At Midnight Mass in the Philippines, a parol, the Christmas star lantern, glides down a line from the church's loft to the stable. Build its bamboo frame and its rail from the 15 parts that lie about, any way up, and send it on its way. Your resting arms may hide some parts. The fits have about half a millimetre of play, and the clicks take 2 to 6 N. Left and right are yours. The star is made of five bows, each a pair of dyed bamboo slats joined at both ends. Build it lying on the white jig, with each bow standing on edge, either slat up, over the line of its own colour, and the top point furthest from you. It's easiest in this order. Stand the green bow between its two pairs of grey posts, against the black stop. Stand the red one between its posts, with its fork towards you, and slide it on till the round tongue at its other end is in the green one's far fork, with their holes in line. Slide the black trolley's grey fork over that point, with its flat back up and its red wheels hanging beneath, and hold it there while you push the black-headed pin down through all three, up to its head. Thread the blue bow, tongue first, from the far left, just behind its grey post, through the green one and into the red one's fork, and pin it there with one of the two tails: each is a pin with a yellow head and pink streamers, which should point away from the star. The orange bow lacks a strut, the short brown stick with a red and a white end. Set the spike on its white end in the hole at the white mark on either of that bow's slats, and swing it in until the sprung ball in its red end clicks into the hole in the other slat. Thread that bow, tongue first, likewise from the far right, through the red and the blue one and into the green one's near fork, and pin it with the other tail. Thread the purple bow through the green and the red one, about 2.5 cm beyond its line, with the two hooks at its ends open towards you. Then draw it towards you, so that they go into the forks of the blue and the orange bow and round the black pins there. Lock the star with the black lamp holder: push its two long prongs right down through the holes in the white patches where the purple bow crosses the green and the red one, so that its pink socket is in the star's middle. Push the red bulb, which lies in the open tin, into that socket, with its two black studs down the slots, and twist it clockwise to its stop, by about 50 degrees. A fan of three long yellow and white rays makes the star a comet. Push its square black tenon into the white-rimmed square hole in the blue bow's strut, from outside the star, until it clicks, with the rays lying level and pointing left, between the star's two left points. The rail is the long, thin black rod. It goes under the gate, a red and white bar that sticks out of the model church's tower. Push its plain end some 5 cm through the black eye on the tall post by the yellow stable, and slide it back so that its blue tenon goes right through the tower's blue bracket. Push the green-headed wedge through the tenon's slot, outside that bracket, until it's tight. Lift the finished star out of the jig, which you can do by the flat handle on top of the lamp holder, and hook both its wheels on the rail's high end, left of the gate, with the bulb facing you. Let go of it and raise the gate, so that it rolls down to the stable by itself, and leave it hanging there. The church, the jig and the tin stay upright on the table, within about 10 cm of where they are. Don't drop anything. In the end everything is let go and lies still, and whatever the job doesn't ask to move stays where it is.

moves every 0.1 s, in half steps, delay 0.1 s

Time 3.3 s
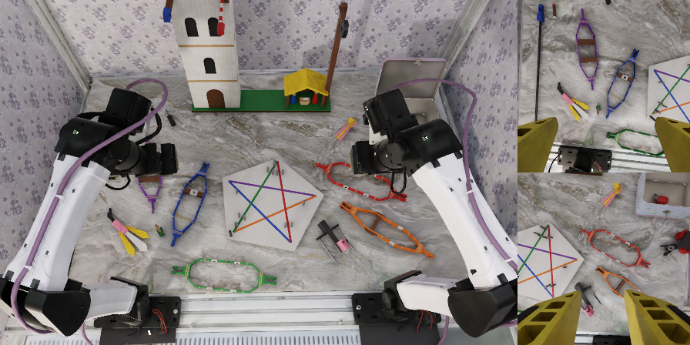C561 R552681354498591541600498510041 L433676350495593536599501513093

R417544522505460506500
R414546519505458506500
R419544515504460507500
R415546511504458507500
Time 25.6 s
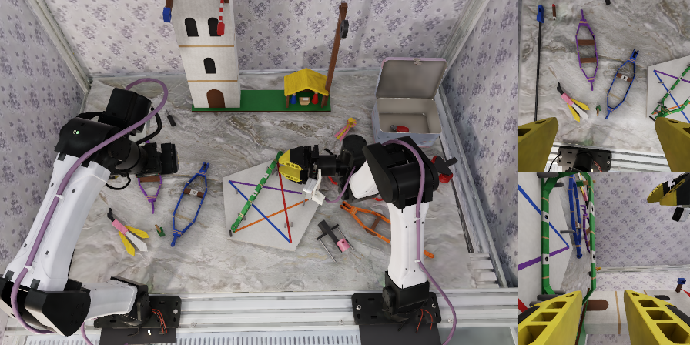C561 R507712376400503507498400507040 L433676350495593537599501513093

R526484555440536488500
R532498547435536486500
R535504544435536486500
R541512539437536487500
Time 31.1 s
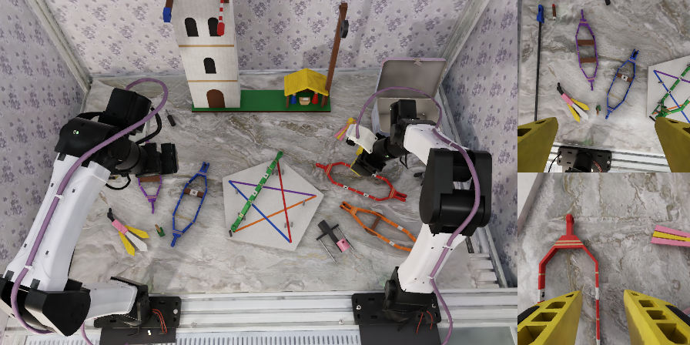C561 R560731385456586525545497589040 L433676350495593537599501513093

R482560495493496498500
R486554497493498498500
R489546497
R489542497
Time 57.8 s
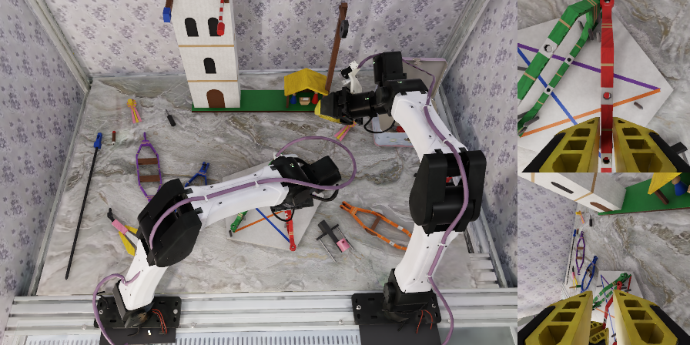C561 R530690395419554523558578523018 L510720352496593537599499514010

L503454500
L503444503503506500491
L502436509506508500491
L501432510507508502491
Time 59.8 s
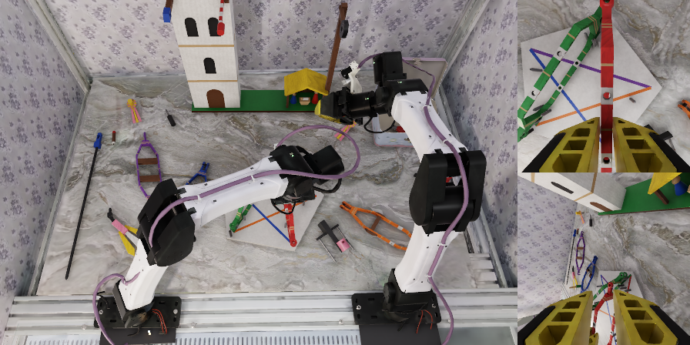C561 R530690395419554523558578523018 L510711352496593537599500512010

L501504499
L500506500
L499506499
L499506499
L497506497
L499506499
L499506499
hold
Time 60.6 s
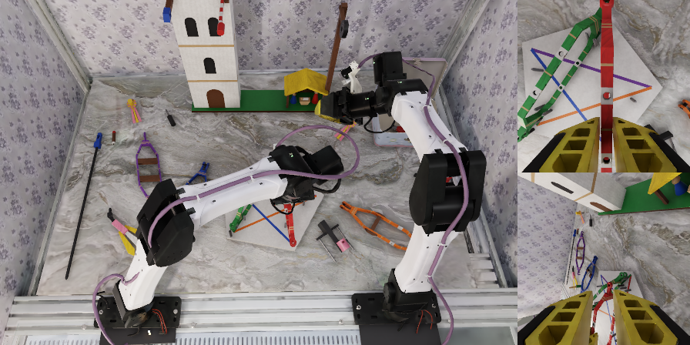C561 R530690395419554523558578523018 L510711352496593537599500512010

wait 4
L501504499497500500491
L503508500494498500491
L503512500493498498491
L504516499490498498491
L504516499490498498491
L504514499492498500491
L506514497493498498491
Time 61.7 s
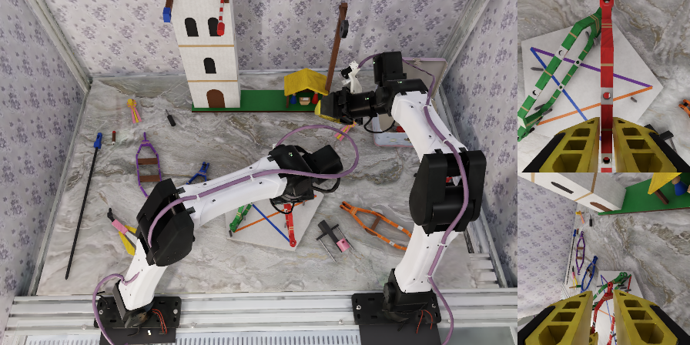C561 R530690395419554523558578523018 L510712352496593535599500512010

L506514497493500498491
L506514497493500498491
L506514497494500500491
L504512499
L503512500
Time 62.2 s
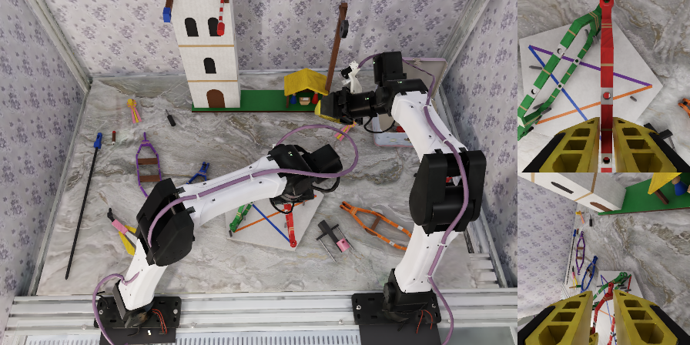C561 R530690395419554523558578523018 L510712351496594534599499512010

L503510500
L503508500
hold
L503498503
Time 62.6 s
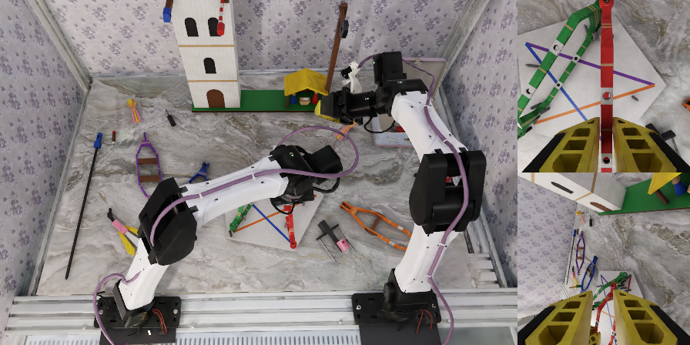C561 R530690395419554523558578523018 L510714351496594533599500512010

L503496503
L503496503
hold
hold
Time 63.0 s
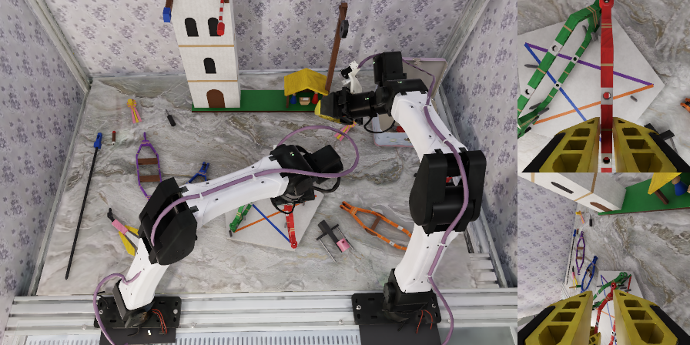C561 R530690395419554523558578523018 L511713351496594533599500512010

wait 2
L499502501499498501491
L499504501
L499506501
L497508500
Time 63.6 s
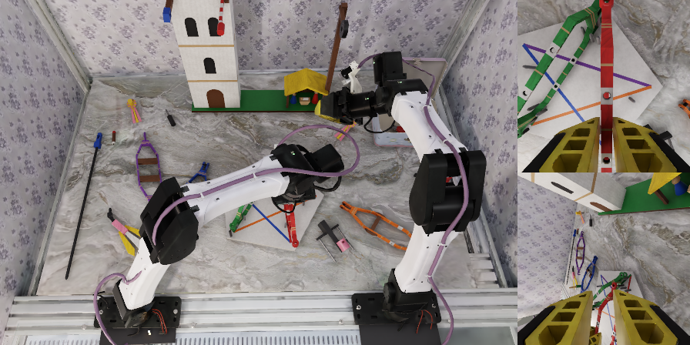C561 R530690395419554523558578523018 L511714352496594533599500513010

L497510500
L496512498
L494520497
L494528497
L494534497
L495536494
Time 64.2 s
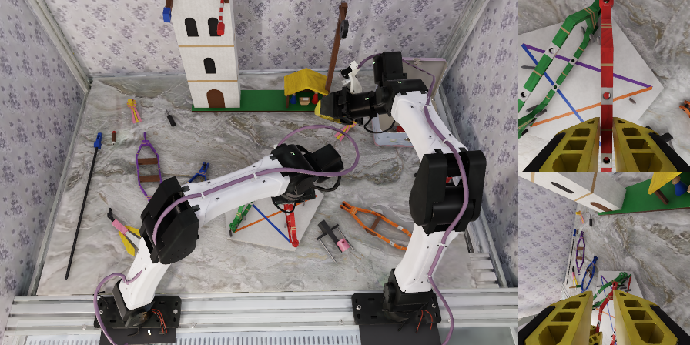C561 R530690395419554523558578523018 L511714352496594533599499513010

L495540494
L496544493
L495544491
L495544488
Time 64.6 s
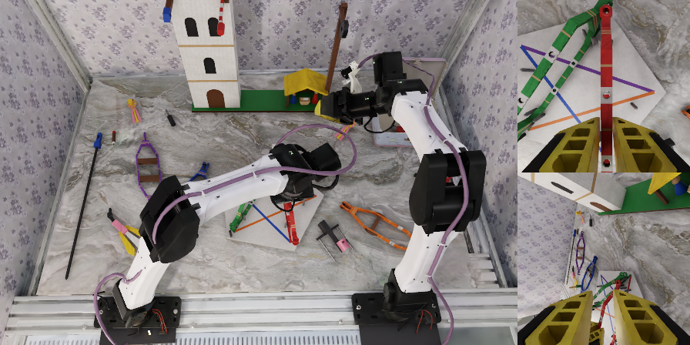C561 R530690395419554523558578523018 L510715354496594534599499514010

L496544487
L498544489496502504491
L498544489497502506491
L498544489497502506491
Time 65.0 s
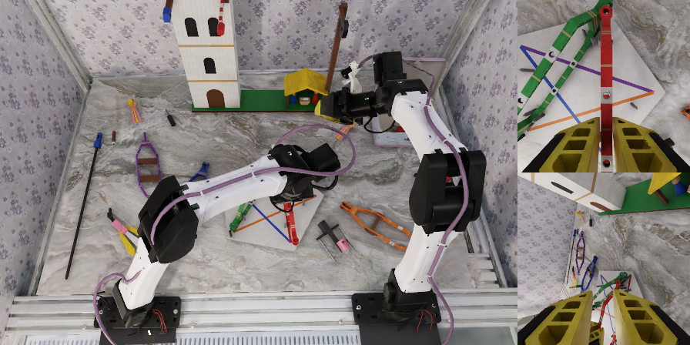C561 R530690395419554523558578523018 L510715354497594534599498514010

L498544489496502504491
L498544489497500506491
L496544487497502506491
L498544489497502506491
L498544489496502504491
L498544489497502506491
L498544489497502506491
L498544489497502506491
L498544489497502506491
L500500500500500500491
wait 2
L503502497
L503496492
L503490492499502501491
L502484490
L500480489497502503491
L494482481495502507491
L490484477493502510491
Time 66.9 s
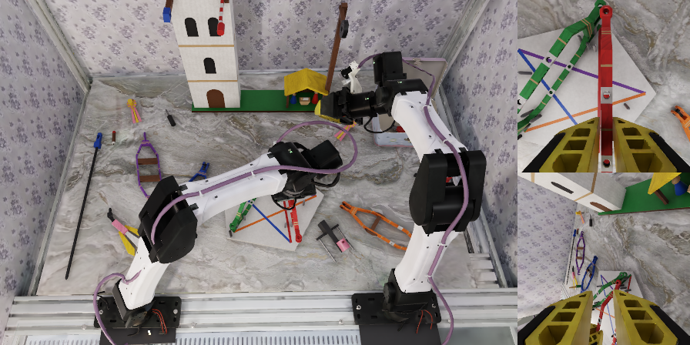C561 R530690395419554523558578523018 L512712355499594535599495514010

L488494475493502510491
L488500478494502508491
L488504478494502508491
L491504478495502507491
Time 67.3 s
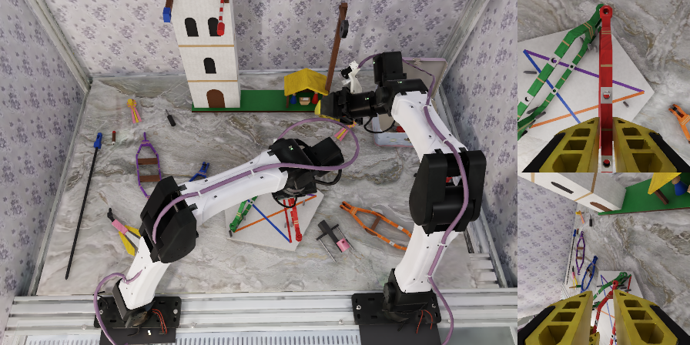C561 R530690395419554523558578523018 L512711354498594535599496515010

L492504480495502507491
L492504480495502507491
L494504484497502506491
L493502490
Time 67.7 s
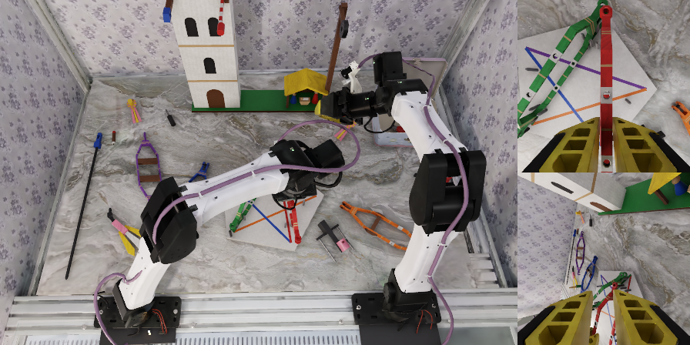C561 R530690395419554523558578523018 L511711352497594534599499514010

L496502496
L496502498
L496502498
hold
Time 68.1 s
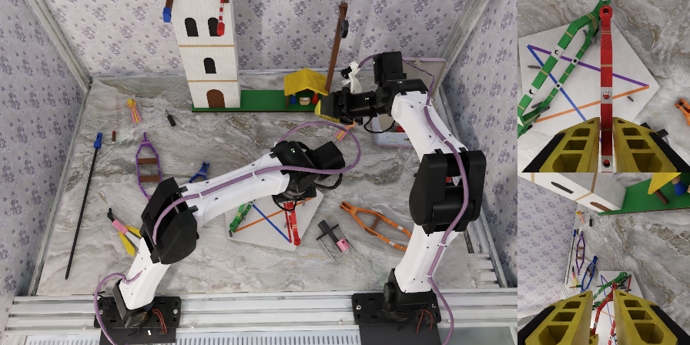C561 R530690395419554523558578523018 L511711352496594533599499514010

hold
L496506498504502502491
L494510500510502505491
L497510503515502505491
L504500510523502501491
L506490516521502497491
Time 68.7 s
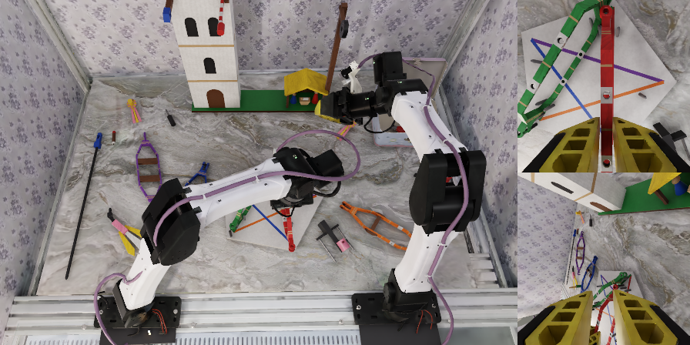C561 R530690395419554523558578523018 L509715349491594533599506512010

L506488519519500494491
L506490521514498495491
L506490521514498495491
L506490521514498495491
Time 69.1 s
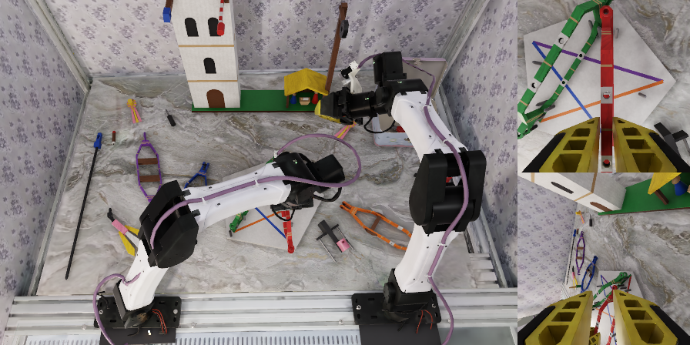C561 R530690395419554523558578523018 L509715349491593535599505511010

L506490521513498496491
L506490521512498495491
L506492519510498496491
L502494511
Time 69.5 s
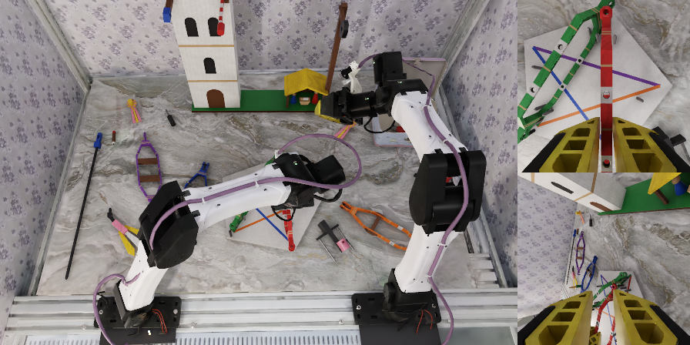C561 R530690395419554523558578523018 L509714351492591540599504511010

L503494506
L499496501
L497496497
L499496496
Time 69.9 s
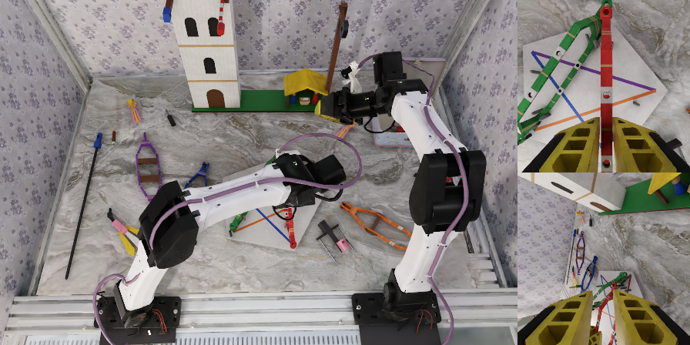C561 R530690395419554523558578523018 L510714352493591542599503512010

L499496496
L499496496
L499496496
L500496497
L501496499
L501496499
L503496497
L501496499499500496491
L503496500
L501496499
L501496501
L501496501
hold
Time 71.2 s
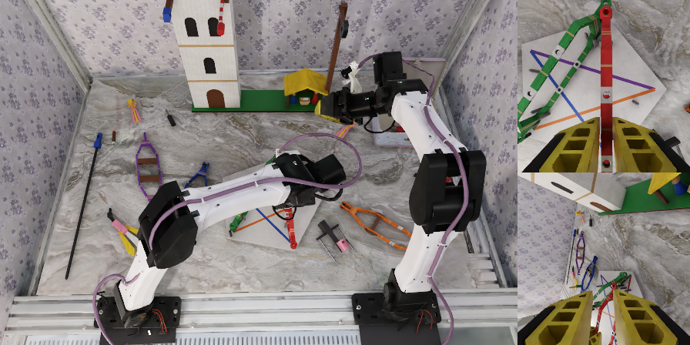C561 R530690395419554523558578523018 L510714351494591541599502512010

hold
L497502503
L496504501
L497504500
hold
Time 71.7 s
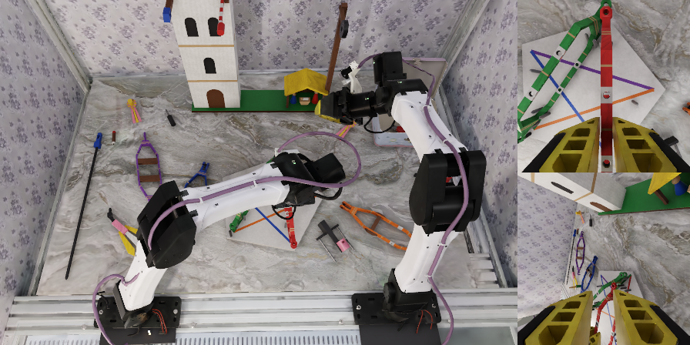C561 R530690395419554523558578523018 L510713351494591541599501512010

hold
hold
hold
hold
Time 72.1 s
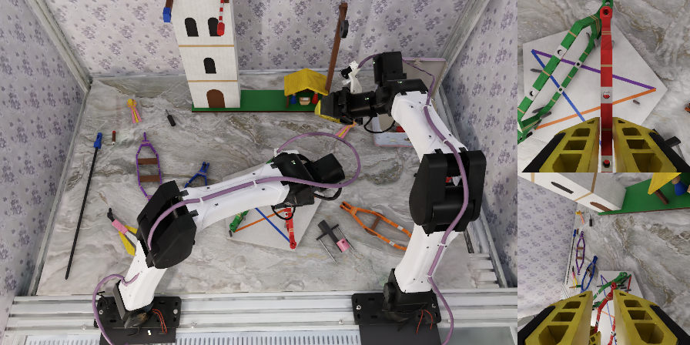C561 R530690395419554523558578523018 L510714351494591541599502512010

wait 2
L503498500503498497491
L504498502504498499491
L504496502
L503496503
L501496504
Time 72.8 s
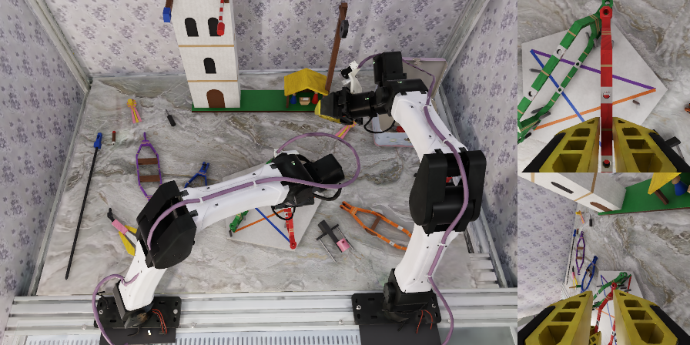C561 R530690395419554523558578523018 L510714351494591541599501512010

L500496506
L500496506
L500496506
L501496504
L500496506
L501496504
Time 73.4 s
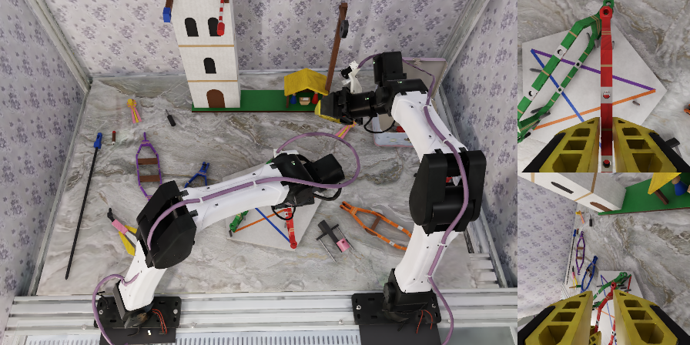C561 R530690395419554523558578523018 L510714352493591541599501513010

L503498503
L503498503
hold
hold
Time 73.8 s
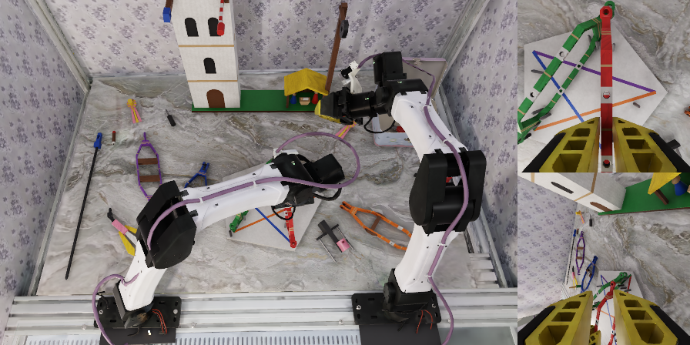C561 R530690395419554523558578523018 L510713352493590542599501514010

L503498500
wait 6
L501504499
L503506497499504501491
L503508497
L503512497
L503518497
L502526496
L499534496
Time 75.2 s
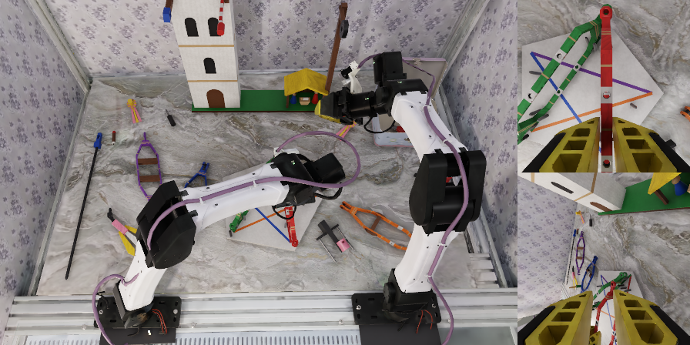C561 R530690395419554523558578523018 L511713353495590543599499514010

L496540493
L493540493497502506491
L493542493497502506491
L493548493497502506491
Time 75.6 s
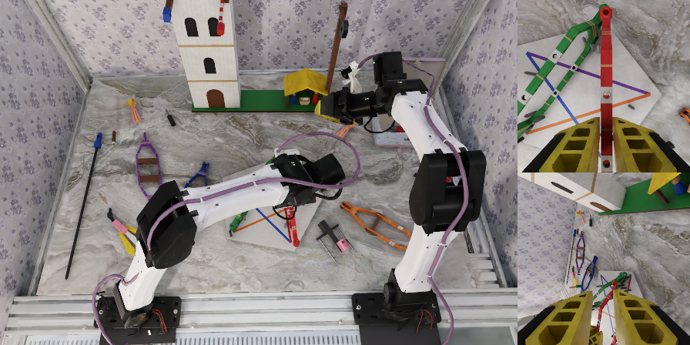C561 R530690395419554523558578523018 L511714353496590544599498514010

L495554491495504507491
L495554491495504507491
L495552491494504508491
L495550488493504507491
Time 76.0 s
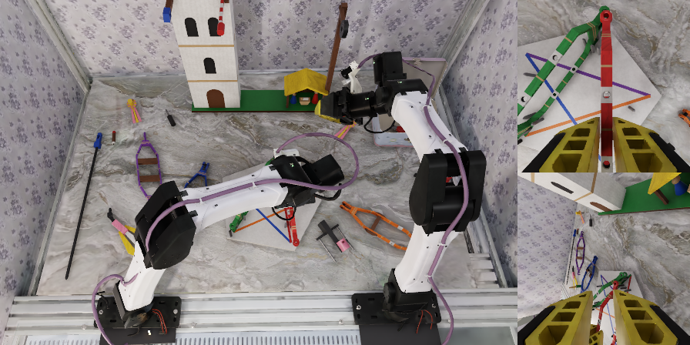C561 R530690395419554523558578523018 L511714353496589545599498514010

L495550488493504507491
L495550488493504507491
L496548487491504508491
L496546484490504507491
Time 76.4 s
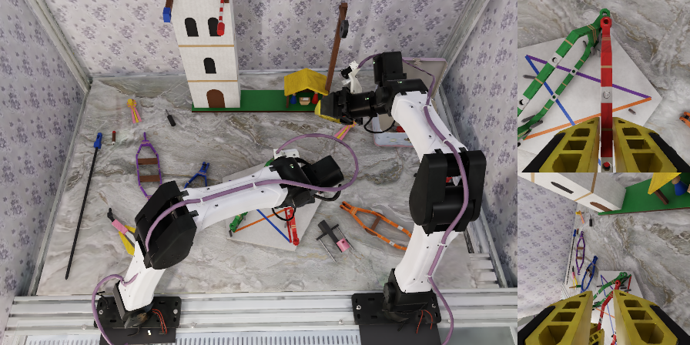C561 R530690395419554523558578523018 L511715354496588547599497514010

L497544481487504507491
L497542481487504507491
L495540480487504507491
L495540480487504507491
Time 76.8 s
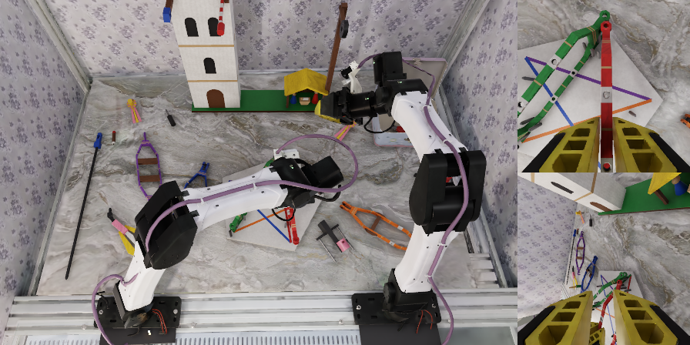C561 R530690395419554523558578523018 L511716355496588548599497514010

L495538480487502507491
L495538480487502507491
L497536479487504507491
L497536479487504507491
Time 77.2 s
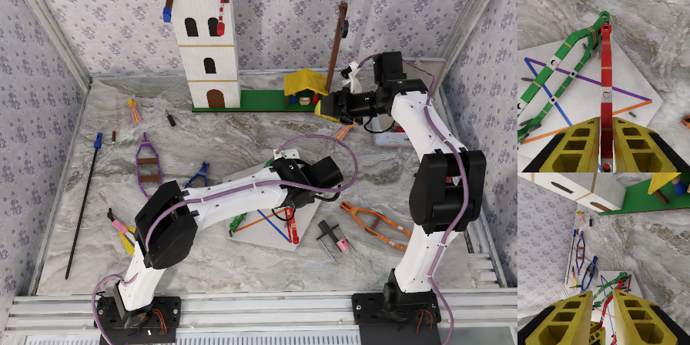C561 R530690395419554523558578523018 L511716355496588548599497514010

L495536480487502507491
L497536479487502507491
L495536477487504507491
L495536477487504507491
L495534477487504507491
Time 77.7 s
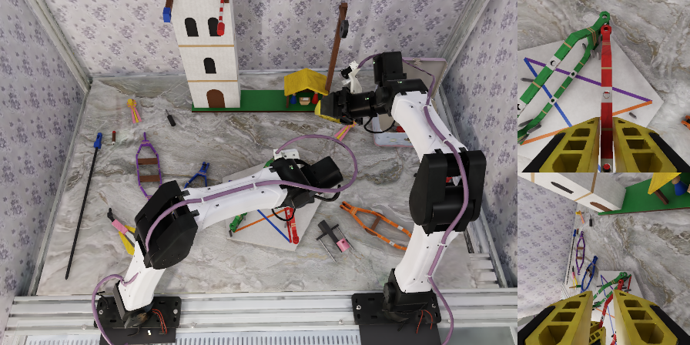C561 R530690395419554523558578523018 L511716355496587548599497514010

L495534477486504508491
L497532476486504508491
L497532476486504508491
L498532477486504505491
L498532477486504505491
L498532477486504505491
L497532476486504505491
L497524476484504506491
L495518474486504508491
L498510474484504506491
L500502476486504505491
L498494474486504505491
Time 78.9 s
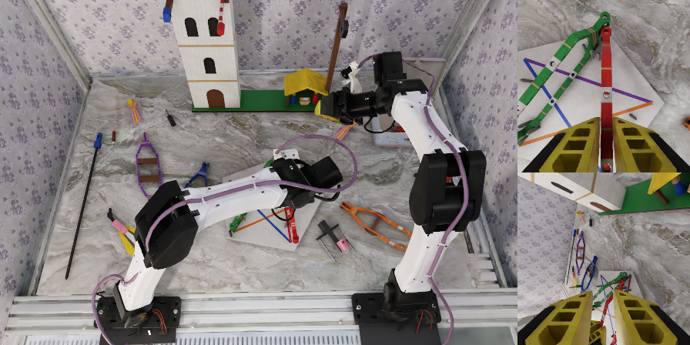C561 R530690395419554523558578523018 L511716355495587548599498514010

L498488474486504505491
L497480476487504507491
L495472480490504507491
L494464484494502505491
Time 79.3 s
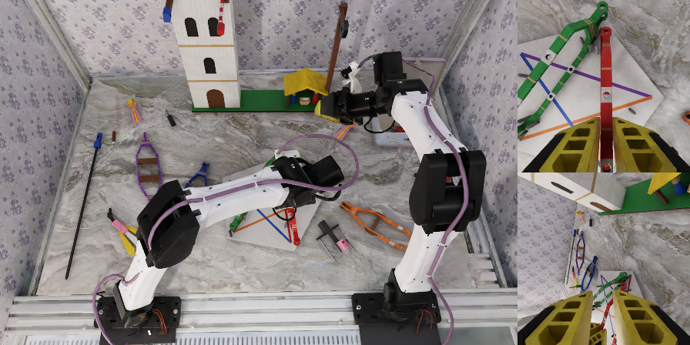C561 R530690395419554523558578523018 L512717353496590543599498513010

L492456488497502506491
L493458495
L493462498
L492470500
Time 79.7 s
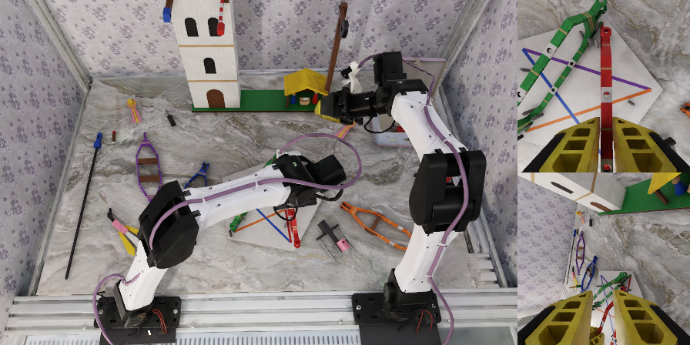C561 R530690395419554523558578523018 L512715352496591541599499512010

L493470501
L494470503
L494470503
L494474503
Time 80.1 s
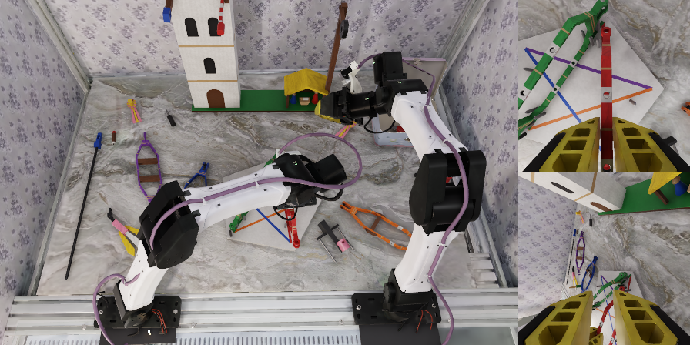C561 R530690395419554523558578523018 L512714351495591541599500512010

L493482501
L494486503
L496486504
L497488506
